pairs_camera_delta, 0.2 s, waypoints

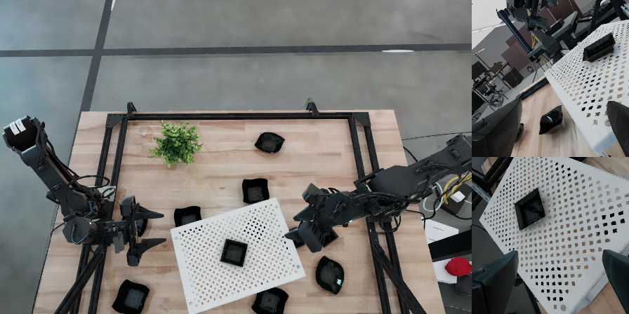R 144 172 788, -70 40 59, 43 -43 80, 66. L -201 189 846, 99 -7 8, 5 97 22, 66. Camera 1054, -1 -43 -90

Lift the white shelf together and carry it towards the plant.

R: position x=+7 y=+0 z=+9 rotation rx=-4.5 ry=-1.4 rz=+3.9 | L: position x=+2 y=+14 z=-4 rotation rx=+4.5 ry=-1.0 rz=+1.5
